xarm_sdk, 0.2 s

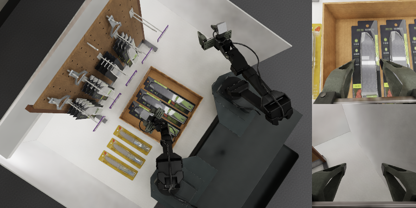R 288 -433 272, 75 -35 -56, -48 -87 -9, 68. L 284 81 55, 50 3 -87, 5 -100 0, 53. Camera 251 54 1436, 3 -4 -100, -82 -57 0
right.set_servo_cartesian([287.7, -433.4, 272.3, -170.8, -55.4, -36.2])
right.set_gripper_position(848)
left.set_servo_cartesian([284.3, 81.0, 55.0, -179.8, -30.0, 3.0])
left.set_gripper_position(662)

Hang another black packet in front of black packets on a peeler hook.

right.set_servo_cartesian([287.7, -433.3, 272.2, -170.6, -55.4, -36.4])
right.set_gripper_position(850)
left.set_servo_cartesian([283.0, 81.7, 53.3, -179.4, -29.8, 2.5])
left.set_gripper_position(674)
